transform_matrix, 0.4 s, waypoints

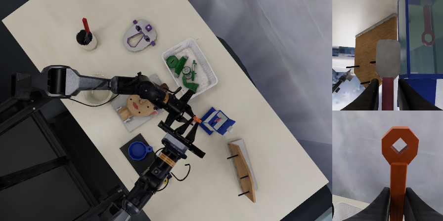R 423 -179 341, 95 29 -13, 29 -96 0, 12. L 429 -178 185, 26 -81 -53, 95 30 0, 16. Camera 348 -131 1175, 3 3 -100, 80 -60 0
right matrix: 0.124 0.289 0.949 0.423 0.039 -0.957 0.286 -0.179 0.992 0.002 -0.130 0.341; gripper: 0.012
left matrix: -0.157 0.954 0.256 0.429 0.502 0.300 -0.811 -0.178 -0.850 0.001 -0.526 0.185; gripper: 0.016

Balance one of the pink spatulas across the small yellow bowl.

right matrix: 0.128 0.288 0.949 0.423 0.042 -0.958 0.285 -0.180 0.991 0.003 -0.134 0.340; gripper: 0.000
left matrix: -0.153 0.954 0.257 0.428 0.500 0.299 -0.813 -0.180 -0.852 0.004 -0.523 0.186; gripper: 0.000
